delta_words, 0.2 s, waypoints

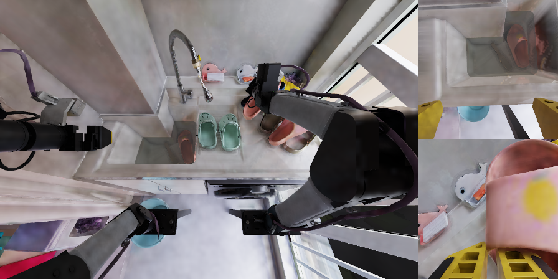R 225 367 486, 22 45 86, 79 44 -44, 8. L -357 307 180, 1 87 49, 100 -1 -1, 94. Camera 556, 0 87 49, 100 0 0

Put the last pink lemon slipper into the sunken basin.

R left 14 up 28 near 17 cw 1 close 8 L right 0 tipaway 0 open 1
